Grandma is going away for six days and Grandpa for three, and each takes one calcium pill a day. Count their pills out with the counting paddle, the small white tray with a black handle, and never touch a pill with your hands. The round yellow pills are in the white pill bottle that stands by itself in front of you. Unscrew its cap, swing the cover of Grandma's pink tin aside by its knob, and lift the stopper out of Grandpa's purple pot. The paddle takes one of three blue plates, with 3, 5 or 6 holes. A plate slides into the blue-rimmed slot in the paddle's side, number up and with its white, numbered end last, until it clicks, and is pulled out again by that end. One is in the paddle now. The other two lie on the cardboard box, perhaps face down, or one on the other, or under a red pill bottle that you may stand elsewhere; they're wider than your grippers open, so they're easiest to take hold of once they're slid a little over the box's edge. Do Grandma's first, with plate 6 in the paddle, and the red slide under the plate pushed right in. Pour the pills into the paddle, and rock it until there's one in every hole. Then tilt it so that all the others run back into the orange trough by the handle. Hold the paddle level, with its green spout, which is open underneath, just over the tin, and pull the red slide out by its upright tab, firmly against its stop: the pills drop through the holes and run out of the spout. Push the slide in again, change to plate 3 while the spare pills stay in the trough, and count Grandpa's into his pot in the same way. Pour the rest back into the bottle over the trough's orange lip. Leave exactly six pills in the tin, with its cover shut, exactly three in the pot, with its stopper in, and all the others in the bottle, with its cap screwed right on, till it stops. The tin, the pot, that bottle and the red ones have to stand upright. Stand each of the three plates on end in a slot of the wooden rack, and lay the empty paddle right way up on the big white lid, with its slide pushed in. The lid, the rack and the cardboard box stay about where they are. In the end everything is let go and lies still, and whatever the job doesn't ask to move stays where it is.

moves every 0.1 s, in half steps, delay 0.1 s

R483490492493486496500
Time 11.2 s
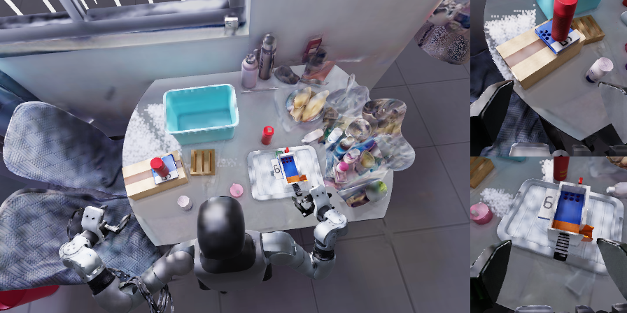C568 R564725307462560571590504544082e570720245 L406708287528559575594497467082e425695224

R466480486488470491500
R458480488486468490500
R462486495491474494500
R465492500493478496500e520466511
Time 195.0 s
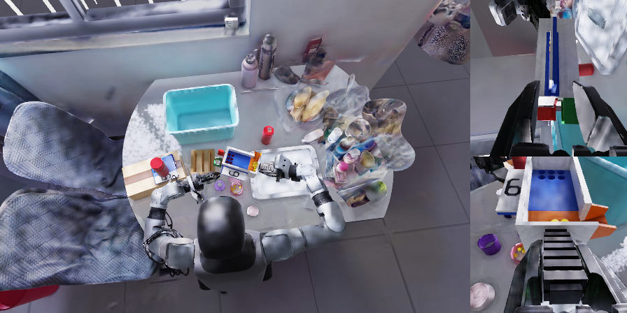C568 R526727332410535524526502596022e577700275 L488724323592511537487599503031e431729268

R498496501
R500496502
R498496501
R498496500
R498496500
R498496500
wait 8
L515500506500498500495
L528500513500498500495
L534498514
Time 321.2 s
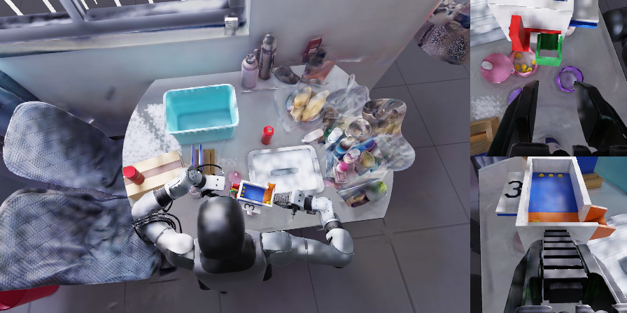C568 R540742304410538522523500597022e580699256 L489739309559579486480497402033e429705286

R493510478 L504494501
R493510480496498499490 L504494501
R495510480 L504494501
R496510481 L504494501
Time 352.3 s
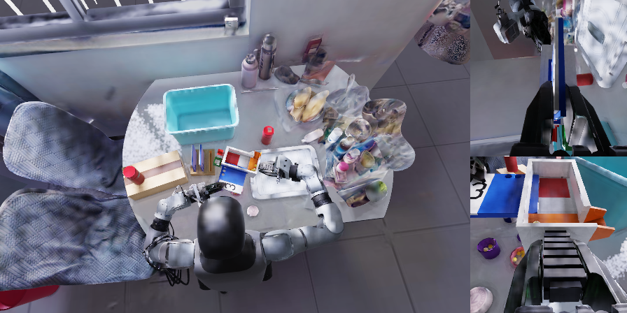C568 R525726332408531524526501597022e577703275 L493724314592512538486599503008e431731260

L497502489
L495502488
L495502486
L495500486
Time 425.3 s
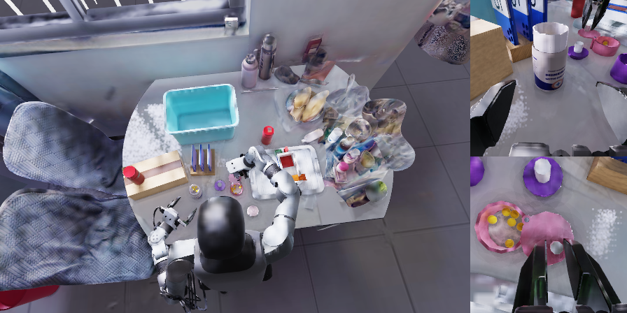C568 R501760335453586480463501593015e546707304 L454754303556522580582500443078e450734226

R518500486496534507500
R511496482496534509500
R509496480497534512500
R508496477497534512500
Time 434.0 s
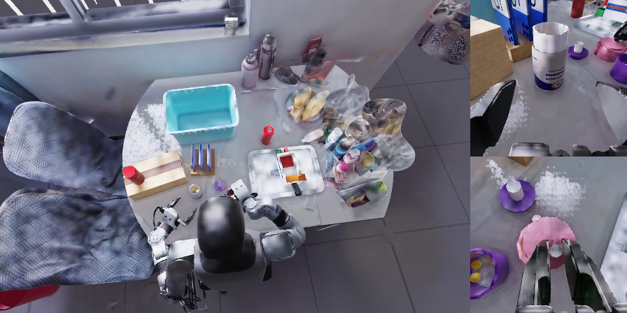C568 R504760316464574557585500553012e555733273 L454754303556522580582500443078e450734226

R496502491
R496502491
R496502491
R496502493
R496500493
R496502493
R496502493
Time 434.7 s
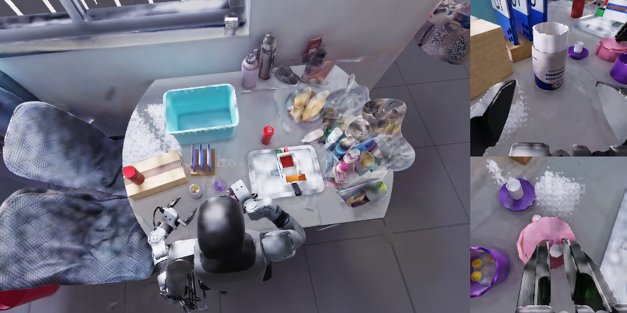C568 R504760316464574557585500553012e555733272 L454754303556522580582500443078e450734226

R496502493
R496502493
R496502493
R496502493
R496502493
R495502495
R495502495
R495502495
R495502495
R495500495
R495502495
R497500495
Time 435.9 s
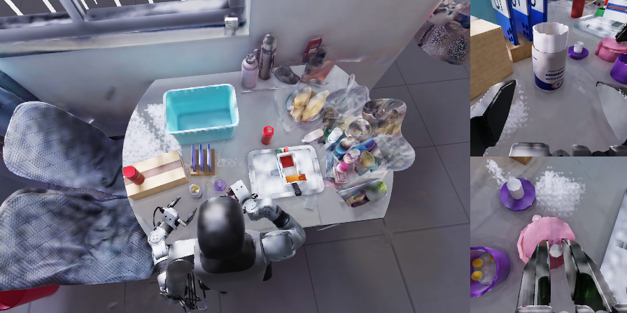C568 R504760316464574557585500553012e555733272 L454754303556522580582500443078e450734226

R497500495
R497500495
R497502497
R497502497
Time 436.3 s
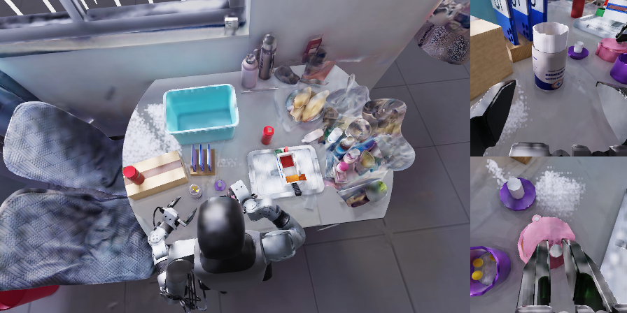C568 R504760316464574557585501553012e554734272 L454754303556522580582500443078e450734226

R497500497
R497500495498506500500
R496500493498512500500
R496502493498516500500
R498502493500516500500
R498502493500518500500
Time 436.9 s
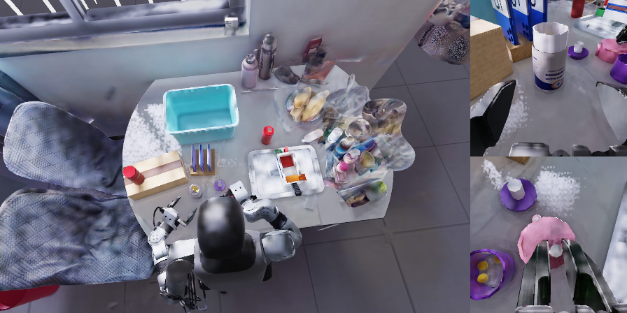C568 R503760315468575559588501547012e552735271 L454754303556522580582500443078e450734226

R498500493500518500500
R498502493500518498500
R497502495500518498500
R499502496500512498500
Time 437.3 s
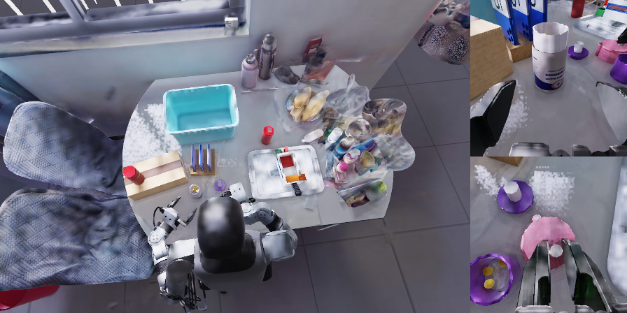C568 R502760314475575562593501537012e548737268 L454754303556522580582500443078e450734226

hold
hold
hold
hold
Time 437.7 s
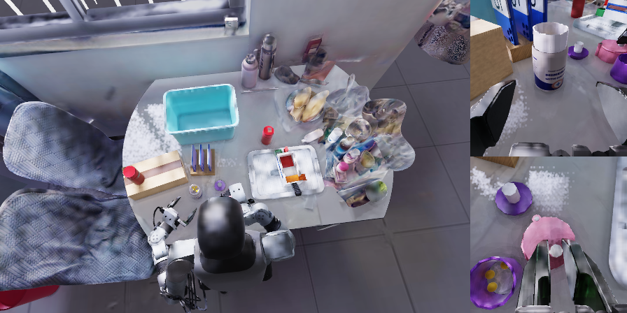C568 R502760314477575563594501533012e547738267 L454754303556522580582500443078e450734226

hold
hold
hold
R500496500
R501492502
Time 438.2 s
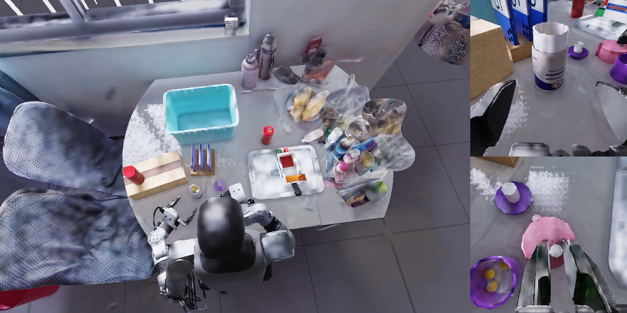C568 R502760314478575563595500533012e547738267 L454754303556522580582500443078e450734226

R503492505
R502492509
R501492513
R503492513
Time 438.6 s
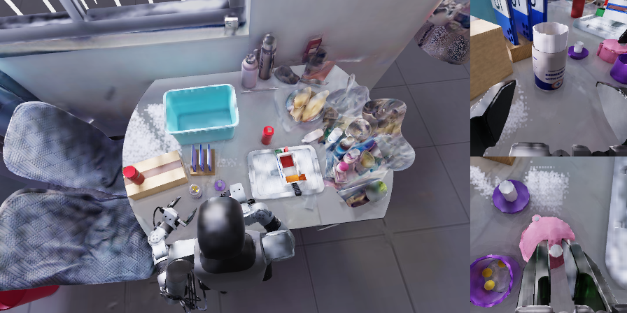C568 R503759314479575562594499533012e546738268 L454754303556522580582500443078e450734226

R501494513
R499494512
R499494512
R501494513
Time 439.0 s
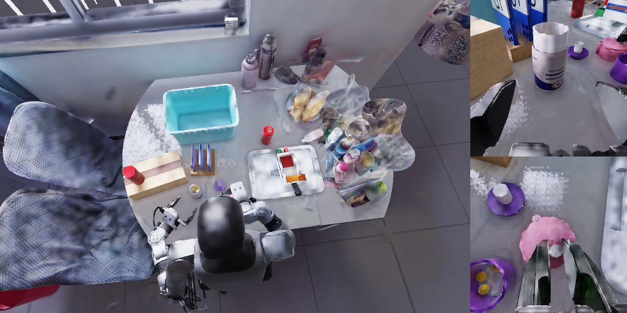C568 R504759315479575562595499533012e547737269 L454754303556522580582500443078e450734226

R503494513
R501494513
R500496510
R498500508
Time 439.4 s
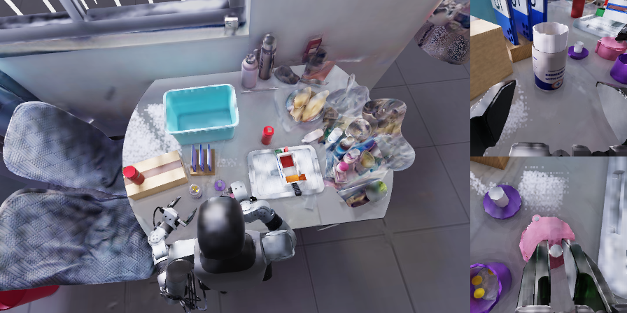C568 R505760316479575563595499533012e548737269 L454754303556522580582500443078e450734226

R498502508
R499500506
R501500504
hold
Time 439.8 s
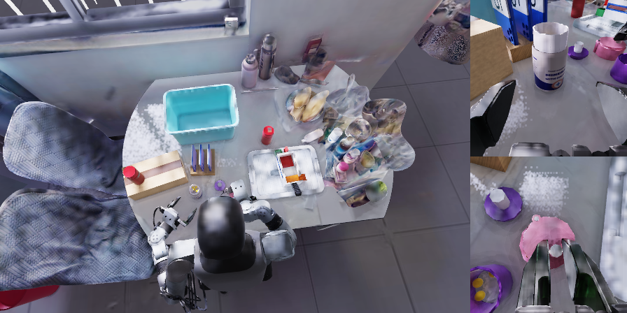C568 R504760317478575563594500533012e548737269 L454754303556522580582500443078e450734226

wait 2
R500500502500504500500
R498500500500510500500
R499500498500514500500
R497500497500514500500
R497500495500514500500
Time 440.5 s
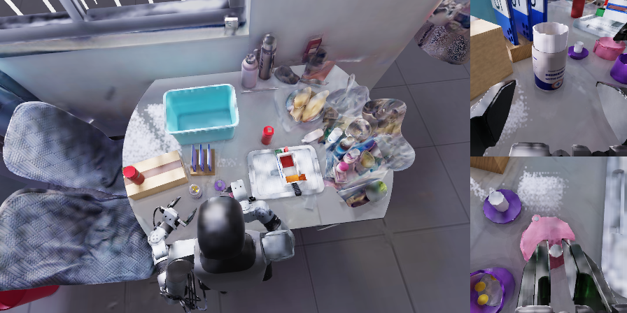C568 R504760317481575564596500528012e546738268 L454754303556522580582500443078e450734226

R497500495500516500500
R499500498500510500500
hold
hold
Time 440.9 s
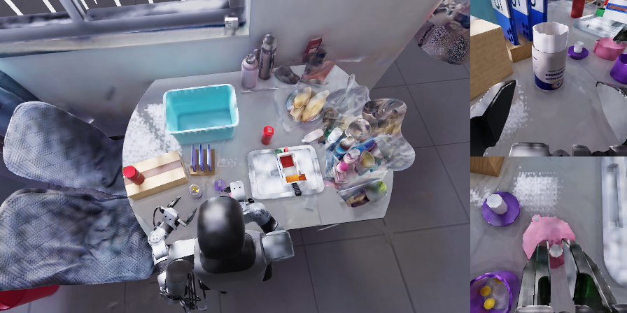C568 R504760316486575565598500521012e543739267 L454754303556522580582500443078e450734226

hold
R500500500500500500523
R500500500500500500523
R498498500500500500514
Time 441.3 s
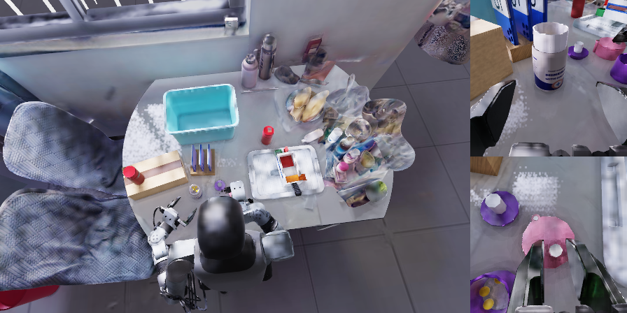C568 R504760316486575565598500520026e543739267 L454754303556522580582500443078e450734226

hold
hold
R496498499
R496498499
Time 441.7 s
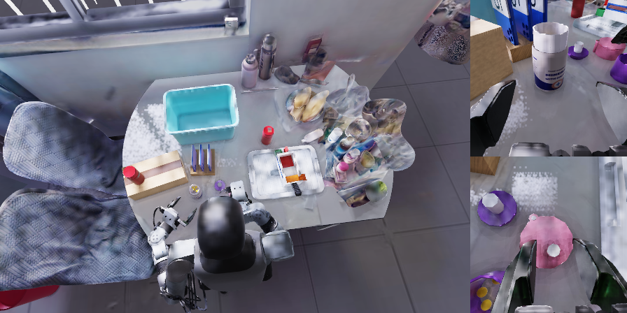C568 R504760316487575565598499520033e544738267 L454754303556522580582500443078e450734226

R496498499
R496498499
R497464497503490505509
R497430495504482507509
R490434506508468510505
R486462513506458510500
R482488516502454507500
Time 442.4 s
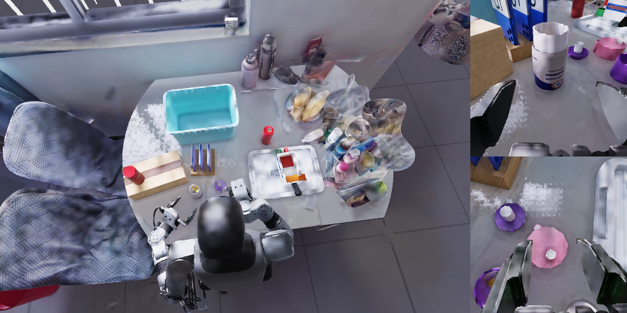C568 R504752317478572566595500532042e546737273 L454754303556522580582500443078e450734226

R479494518501454504500
R476500513500454500500e533466543
R480504514499458496500e530464544
R486504509499472496500
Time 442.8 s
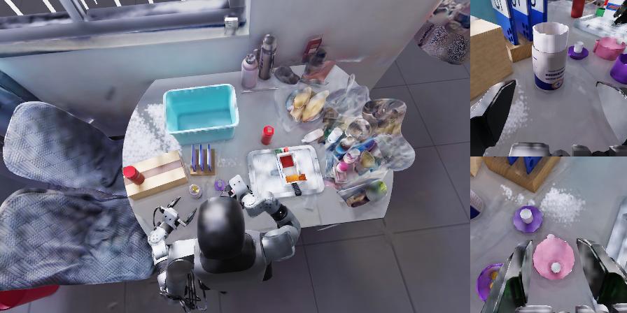C568 R500751319459571557582501557042e552732279 L454754303556522580582500443078e450734226

R482506506496474499500
R486506507497474497500
R489506512499472494500
R492502508499482496500e514470528
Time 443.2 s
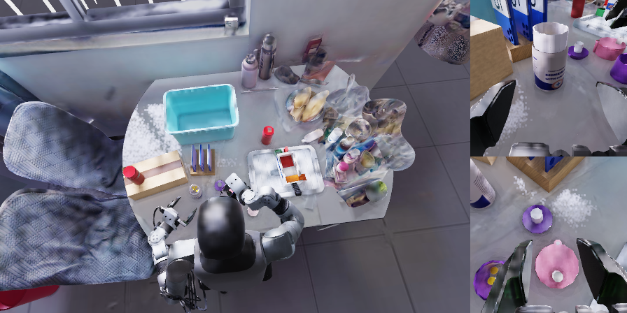C568 R497752320451573547570501571042e554728284 L454754303556522580582500443078e450734226

R494502509499484496500e514470526
R490502508498484500500
R485502504498482500500
R491500512500484498500
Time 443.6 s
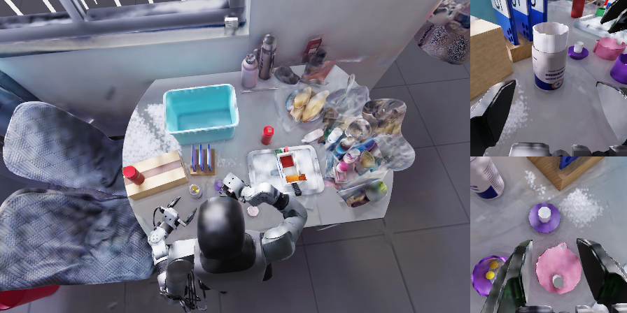C568 R495754320448576539561501579042e556724288 L454754303556522580582500443078e450734226

R493498513500486498500
R495498513500488498500
R495496513500488500500
R494494515502486500500
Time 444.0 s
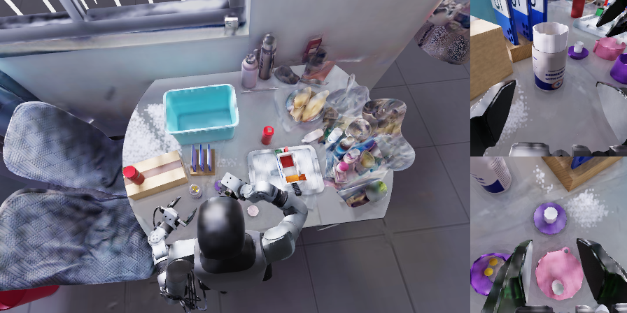C568 R493755320445577532552501585042e555721291 L454754303556522580582500443078e450734226

R494494517502486500500
R492494517502486500500
R492494515502490500500
R494494517503488503500
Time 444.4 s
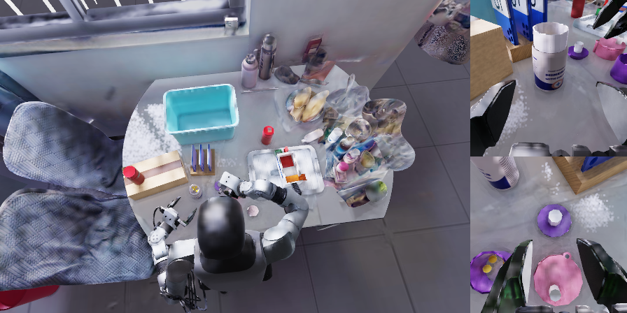C568 R492756320443578526544502590042e556718293 L454754303556522580582500443078e450734226

R494492517503484503500
R493492521505482503500
R491492518505482503500
R493492519505486503500
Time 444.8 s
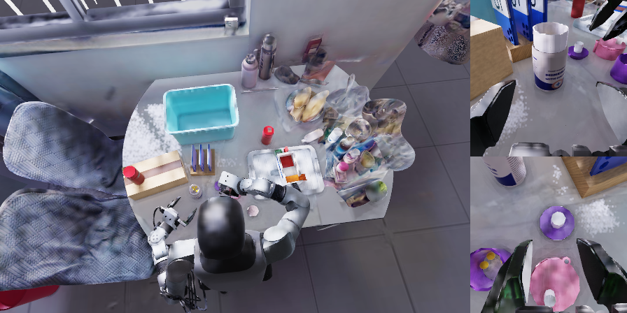C568 R491757321441578519534503594042e556716295 L454754303556522580582500443078e450734226

R496488517505492503500
R496486517
R498486518
R498484518505502503500
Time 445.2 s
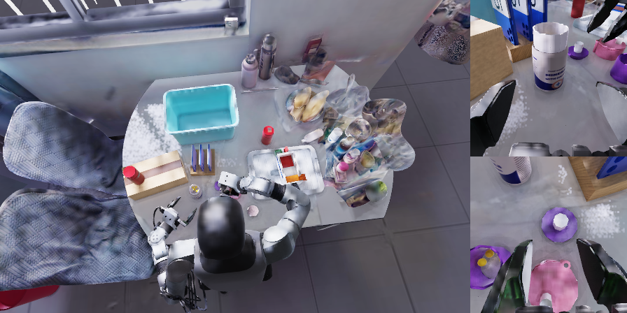C568 R491757321439578515528503596042e556714296 L454754303556522580582500443078e450734226

R498484516505502503500
R498484516505502503500
R498484516505502503500
R498484516505502503500
R498484516505502503500
R498484516505502503500
R498486516
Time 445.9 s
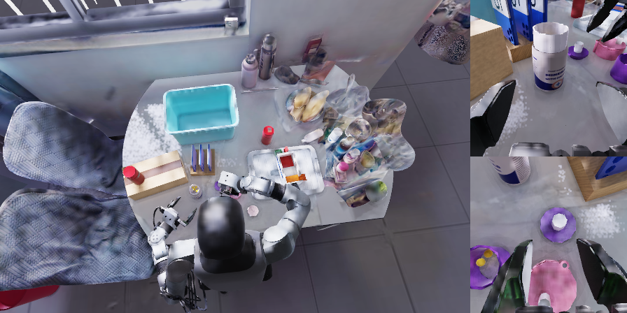C568 R491757321439578516528503596042e556714296 L454754303556522580582500443078e450734226

R497490512
R498494508
R499496504
R499496504
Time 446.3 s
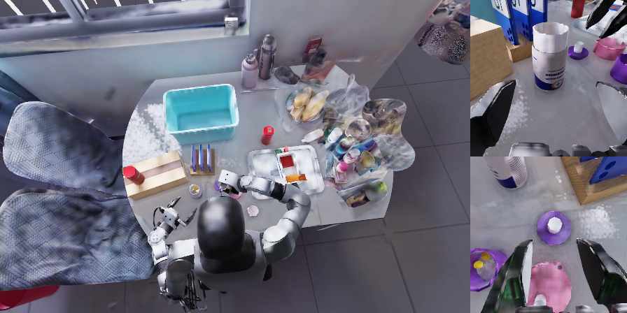C568 R491756323438577517529502596042e556714296 L454754303556522580582500443078e450734226

R499496504
R499496504
R499496504
R499496504
R499498504
R500498502
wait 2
R495506503
R488512505
R486516507
R489520503
R489516503
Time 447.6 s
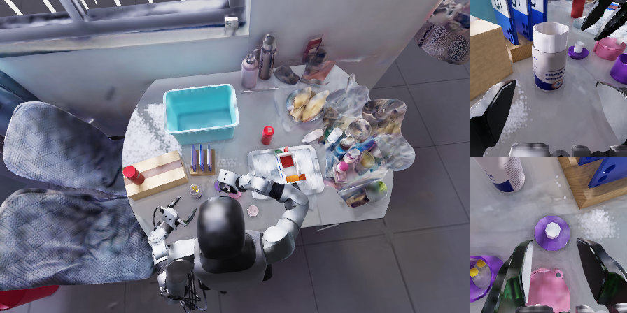C568 R489757324438576518529501596042e554715296 L454754303556522580582500443078e450734226

R489516503
R491512502
R493512502
R494510501
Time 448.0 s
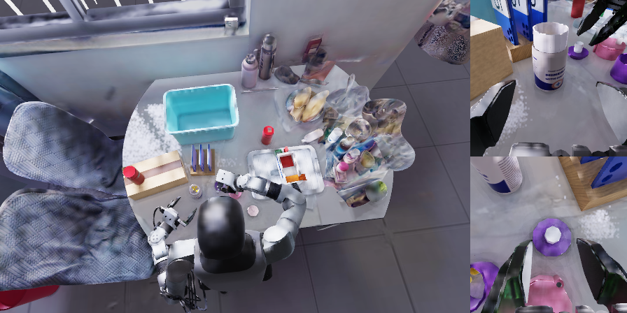C568 R487760324438577518529501596042e553716297 L454754303556522580582500443078e450734226

R492510500
R492510500
R492510500
R492508500
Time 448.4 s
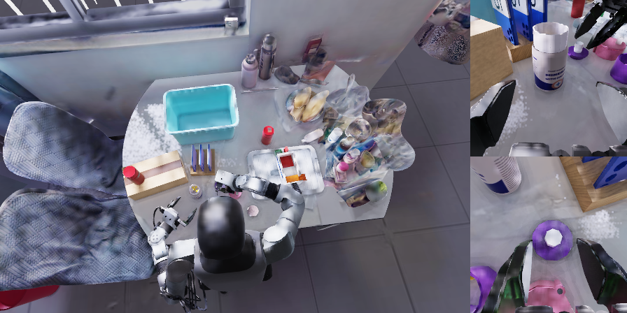C568 R486761324438577518530501596042e552717297 L454754303556522580582500443078e450734226

R494508501
R494508501
R493508502
R492508500
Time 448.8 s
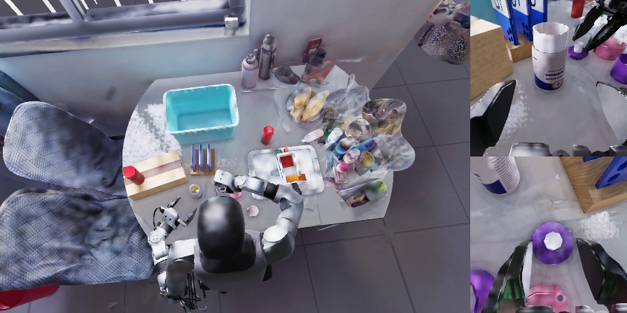C568 R485763325438577518530501595042e551717297 L454754303556522580582500443078e450734226

R492508500
R492508500
R492508500
R494506499
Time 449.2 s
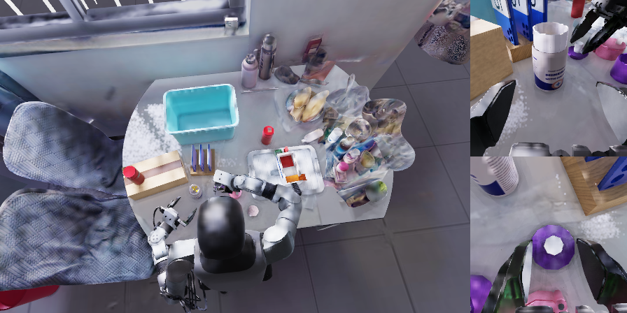C568 R484764325438577518530501595042e550718297 L454754303556522580582500443078e450734226

R496504499500498500460
R498502500500498500460
R499502498500498500473
R497502497500500500485
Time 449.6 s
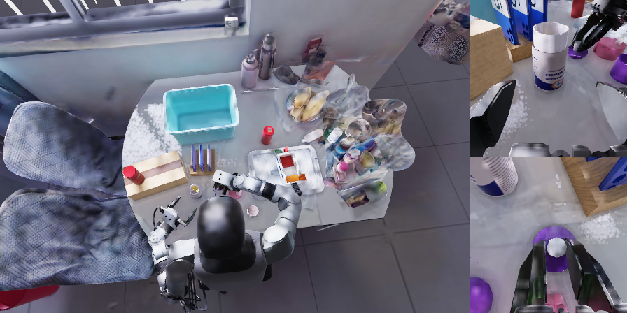C568 R484764325438577518530501596017e549718297 L454754303556522580582500443078e450734226

R497502497500500500485
R499502498500500500485
hold
hold
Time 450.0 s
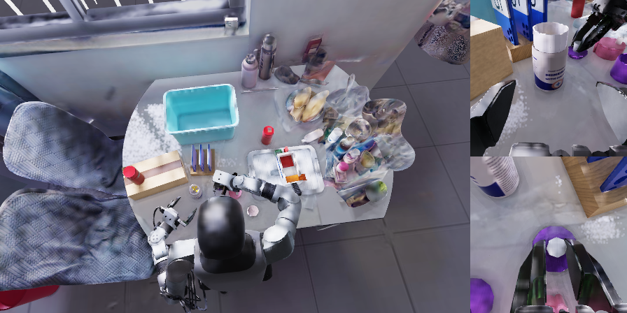C568 R484764325438576518529501596017e549718297 L454754303556522580582500443078e450734226

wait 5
R499464496
R501426496
R518416476
R534428455
R535460451
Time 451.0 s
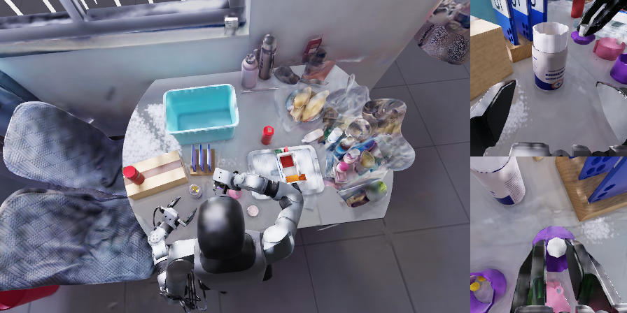C568 R486755323439577519530501596017e551715298 L454754303556522580582500443078e450734226

R524476459
R518488469
R519492474
R516494475
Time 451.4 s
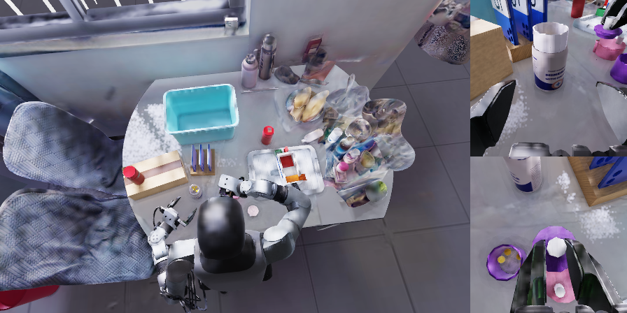C568 R491751316438577518529501596017e557715295 L454754303556522580582500443078e450734226

R517496480
R515496481
R514496483
R513494482
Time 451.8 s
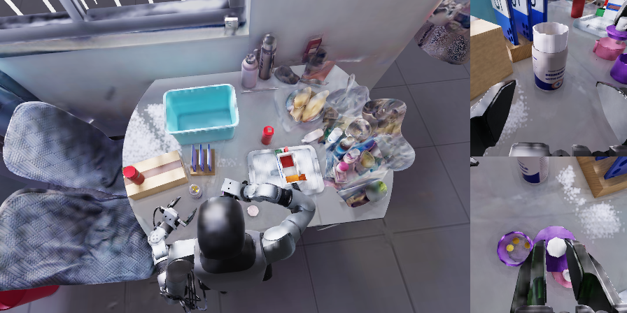C568 R494751312438577518529501596017e560715292 L454754303556522580582500443078e450734226

R512496484
R510498486
R509498488
R511498490
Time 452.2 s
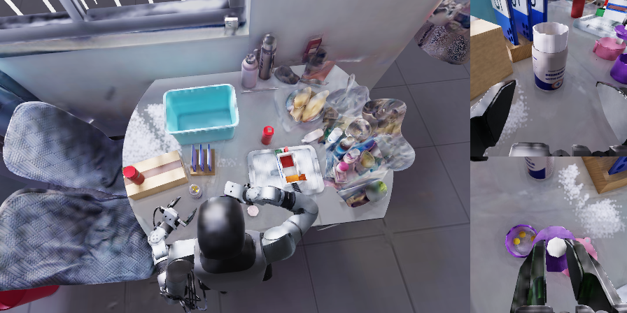C568 R496751310438576518529501596017e563715290 L454754303556522580582500443078e450734226

R509498490
R508498492
R506498491
R506498493
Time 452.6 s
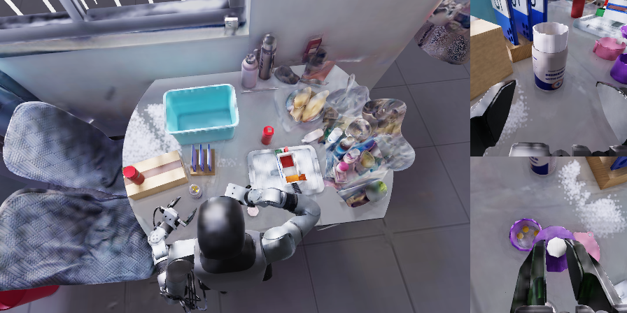C568 R497750308438577518529501596017e564715289 L454754303556522580582500443078e450734226

R504500493
R506500493
R506500491
R508500492
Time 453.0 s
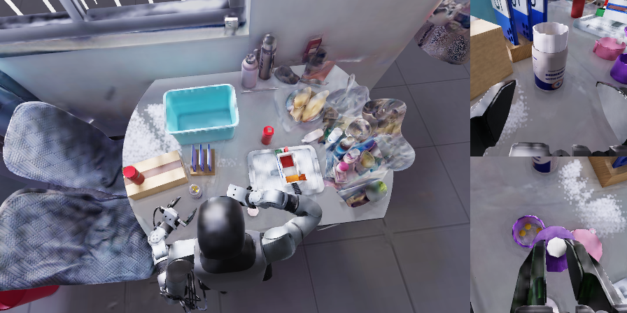C568 R498750307438577518529501596017e565714288 L454754303556522580582500443078e450734226

R506498491
R506498493
R506498493
R506500491
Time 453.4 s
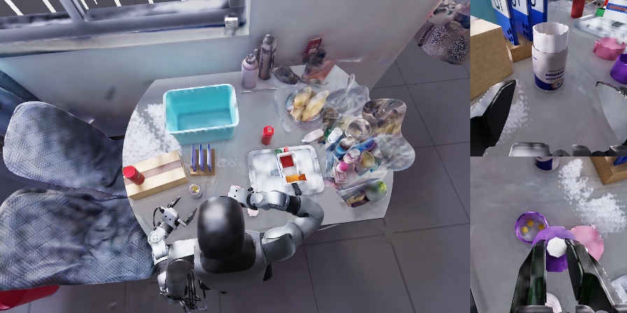C568 R499750306438576518529500596017e566714286 L454754303556522580582500443078e450734226

R506500493
R501500496e503488503
Re503490505
R501504496
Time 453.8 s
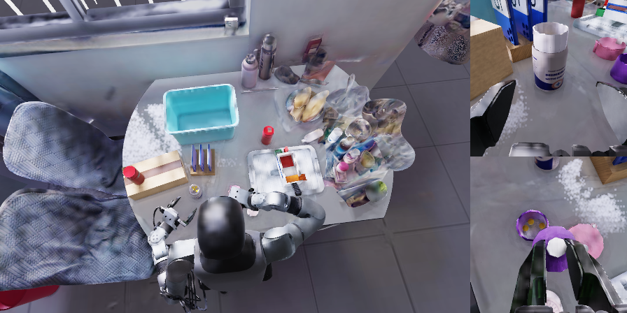C568 R500750305438576519529500596017e567713286 L454754303556522580582500443078e450734226

R501504496
R500504498
R502504499
R502504499
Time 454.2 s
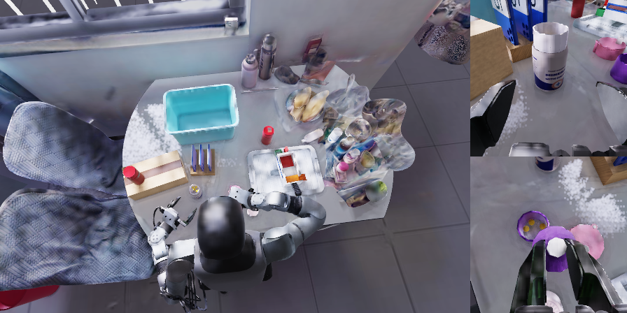C568 R500750305438576519529500596017e567712286 L454754303556522580582500443078e450734226

R502504499
R502504499
R502504499
R502504499
R502504499
R502504499
R502504499
R502504499
R502504499
R502502499
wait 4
R493504496
R485506492
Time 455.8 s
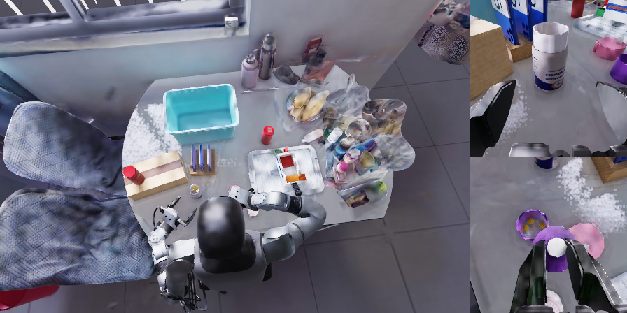C568 R500750305438576518529501596017e567713286 L454754303556522580582500443078e450734226

R482508491
R483506492
R485506494
R485504492
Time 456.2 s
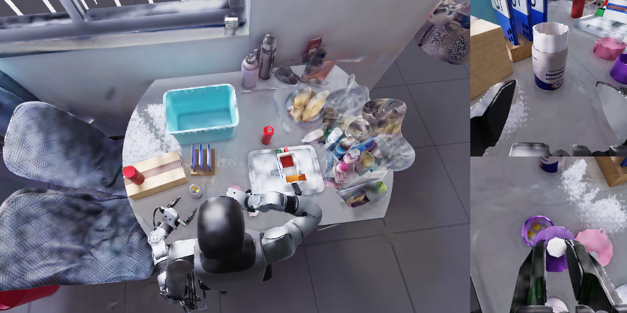C568 R497751304438576518529501596017e565715287 L454754303556522580582500443078e450734226

R489504495
R489504493
R491504496
R489502495
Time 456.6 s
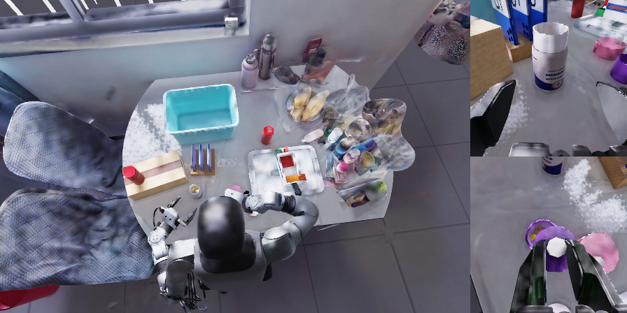C568 R495752303438576518530501596017e563717288 L454754303556522580582500443078e450734226

R491502496
R489502495
R491502496
R491502496
